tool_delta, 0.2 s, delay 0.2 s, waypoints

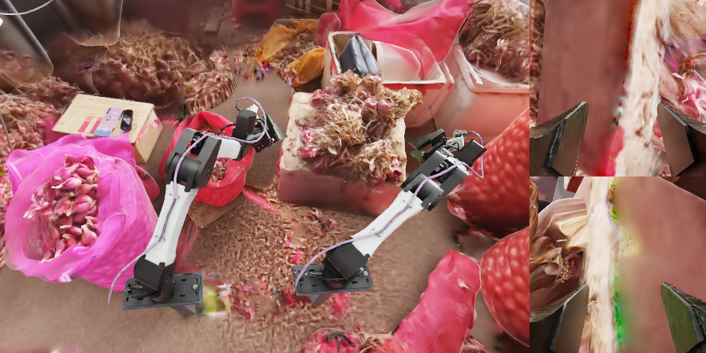R 536 904 683, -27 31 91, 53 84 -13, 75. L 34 893 712, 58 48 66, 67 -74 -6, 72. Camera 1190, -1 85 52, 100 1 0

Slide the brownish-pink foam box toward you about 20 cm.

R498496501502499502499 L510520500492502501499
